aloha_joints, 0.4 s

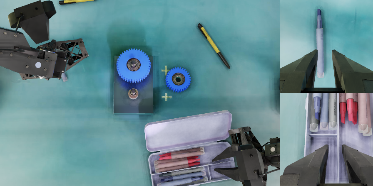R joints 49 4 63 62 -28 -29, -173 -204 16, -13 67 -73, 98 19 -1, 16. L joints 2 2 38 26 60 -125, 86 193 60, 38 13 -92, 36 -93 2, 17. Camera -160 5 804, 21 -2 -98, 0 -100 2
[0.033, 0.035, 0.656, 0.454, 1.039, -2.175, 0.26, 0.848, 0.064, 1.107, 1.078, -0.486, -0.500, 0.25]

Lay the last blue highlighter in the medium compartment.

[0.039, 0.061, 0.666, 0.459, 1.038, -2.188, 0.25, 0.841, 0.069, 1.110, 1.078, -0.481, -0.493, 0.25]
